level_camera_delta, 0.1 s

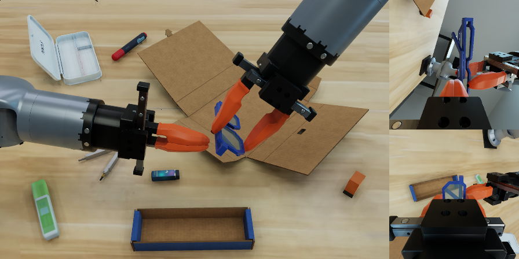R 44 305 284, -56 79 -26, -83 -52 22, 37. L 3 324 288, 99 14 -9, 16 -93 32, 0. Camera 521, -1 72 69, 100 1 0

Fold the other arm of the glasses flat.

R500500500500500500463 L493501501500500500500
